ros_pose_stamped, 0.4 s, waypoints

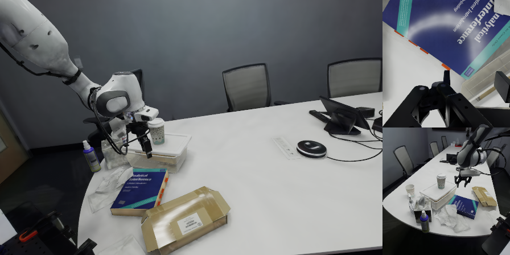R 576 35 188, 3 0 -100, 47 88 1, 60. Camera 123 -544 644, 72 52 -46, 54 -84 -11
pose: {position: {x: 0.5759, y: 0.0347, z: 0.1880}, orientation: {x: 0.243, y: 0.970, z: 0.001, w: 0.015}}
gripper: {position: 0.0598}

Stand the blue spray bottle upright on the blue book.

pose: {position: {x: 0.5747, y: 0.1754, z: 0.2214}, orientation: {x: 0.220, y: 0.976, z: 0.000, w: -0.002}}
gripper: {position: 0.0602}
